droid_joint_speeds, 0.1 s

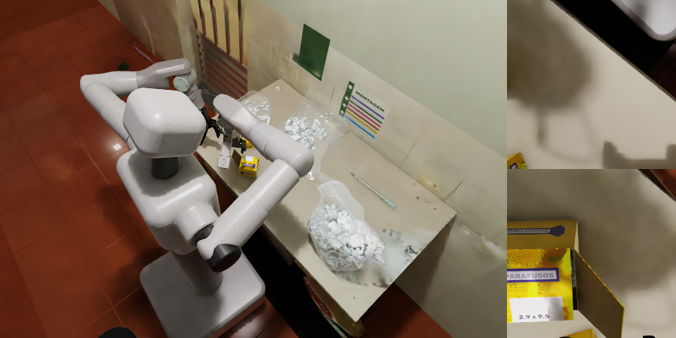R joints 102 -11 -102 -83 -11 -36 65, 315 164 109, 14 12 -98, -66 75 -1, 49. L joints -107 99 110 -123 -7 -25 -74, 277 292 102, 7 -38 -92, -64 69 -33, 60. Camera -102 -506 1127, 34 45 -83, 80 -60 1

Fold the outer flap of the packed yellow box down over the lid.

[-0.26, 0.05, -0.03, -0.01, -0.23, 0.01, -0.02, 0.29, 0.00, 0.00, 0.00, 0.00, 0.00, 0.00, 0.00, 0.14]
